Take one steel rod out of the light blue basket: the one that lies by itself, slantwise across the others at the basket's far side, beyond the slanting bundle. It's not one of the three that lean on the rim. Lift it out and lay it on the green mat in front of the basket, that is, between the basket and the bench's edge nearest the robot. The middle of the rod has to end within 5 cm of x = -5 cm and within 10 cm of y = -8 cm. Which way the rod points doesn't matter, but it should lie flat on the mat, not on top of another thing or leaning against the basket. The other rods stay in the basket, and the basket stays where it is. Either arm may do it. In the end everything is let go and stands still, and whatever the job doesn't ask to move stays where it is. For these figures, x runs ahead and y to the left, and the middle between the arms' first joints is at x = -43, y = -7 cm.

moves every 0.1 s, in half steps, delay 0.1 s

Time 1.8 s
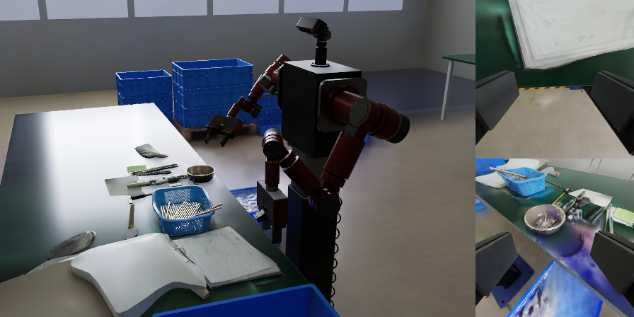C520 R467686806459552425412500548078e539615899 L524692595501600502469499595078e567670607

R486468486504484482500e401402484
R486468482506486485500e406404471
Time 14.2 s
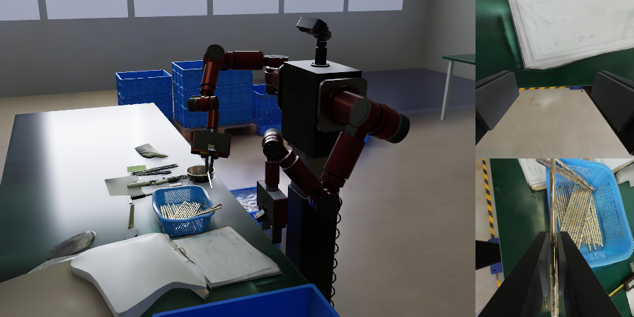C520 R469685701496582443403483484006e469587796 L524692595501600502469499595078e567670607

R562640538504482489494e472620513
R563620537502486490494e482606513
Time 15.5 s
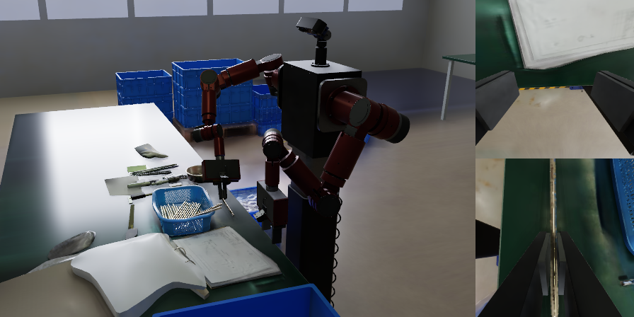C520 R482713709509583444405491471006e464611799 L524692595501600502469499595078e567670607

hold
R500500500500498500514
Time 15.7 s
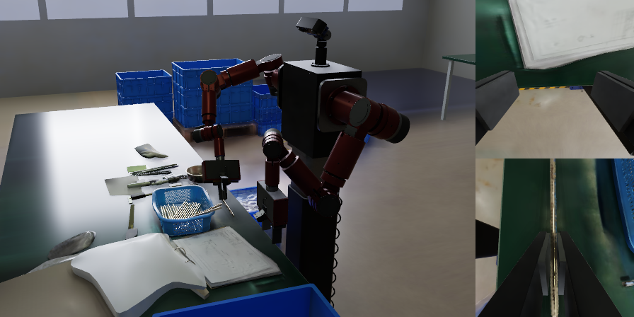C520 R482714709509583444405491471006e464612799 L524692595501600502469499595078e567670607

R500500500500498500513
hold
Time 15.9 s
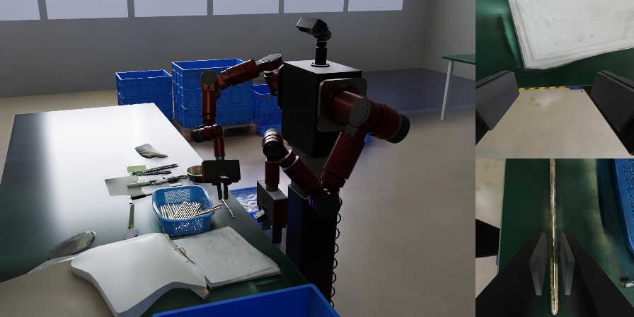C520 R482714709510583444405491470017e464612799 L524692595501600502469499595078e567670607

hold
hold
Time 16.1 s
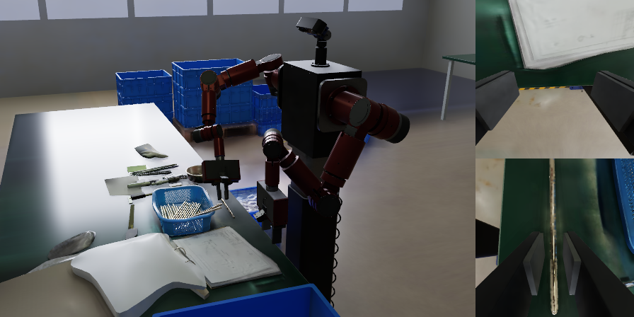C520 R482714709510583444405491470019e464612799 L524692595501600502469499595078e567670607

hold
R500486500
R500470500
R500450504500500500519
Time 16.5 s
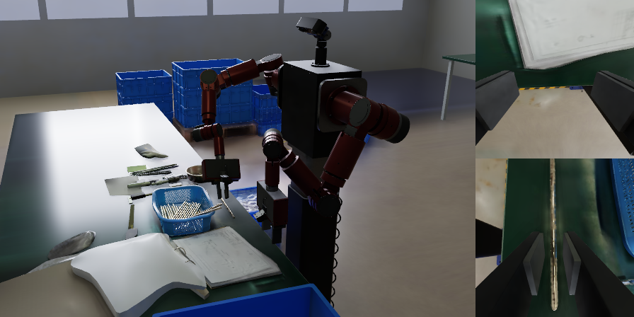C520 R482712709510583444405491470019e464610800 L524692595501600502469499595078e567670607

R503434510500500500519
R501426513499500502524
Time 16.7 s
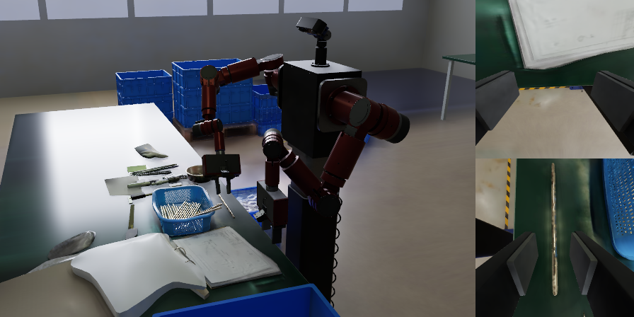C520 R482706710510583444405492470036e464605801 L524692595501600502469499595078e567670607

R500424517499500502520
R499438515499500502525
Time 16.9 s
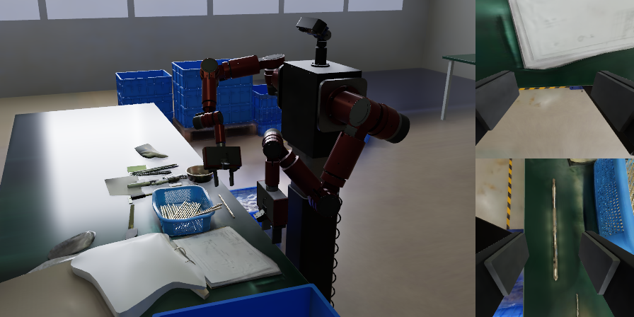C520 R483698712510583444405491470055e464598803 L524692595501600502469499595078e567670607

R498452510499500502520
R500476504500500500505
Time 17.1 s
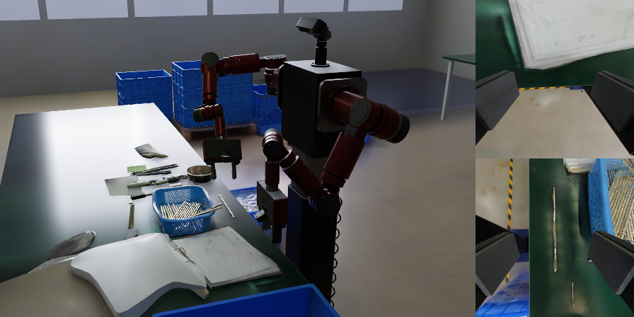C520 R483692713510583444405491470076e464592805 L524692595501600502469499595078e567670607

R500494500
hold
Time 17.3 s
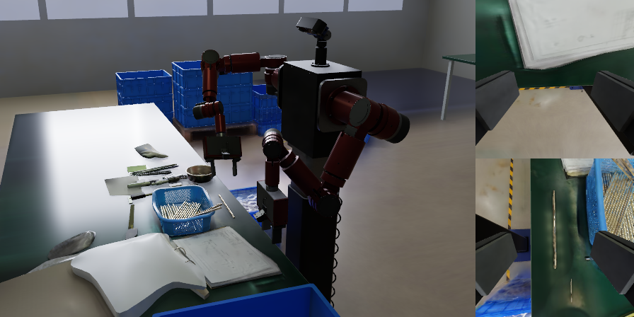C520 R483690713510582444405491470078e465590806 L524692595501600502469499595078e567670607

hold
hold
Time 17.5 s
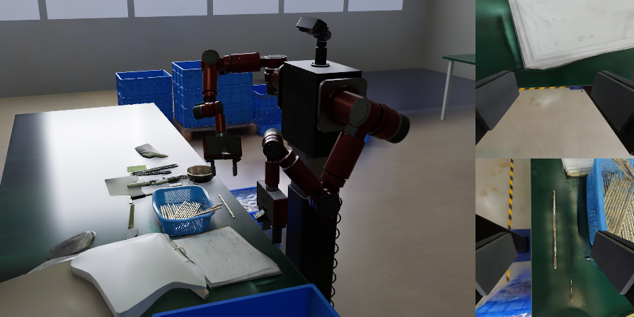C520 R483690713510582444405491470078e465590806 L524692595501600502469499595078e567670607

hold
hold
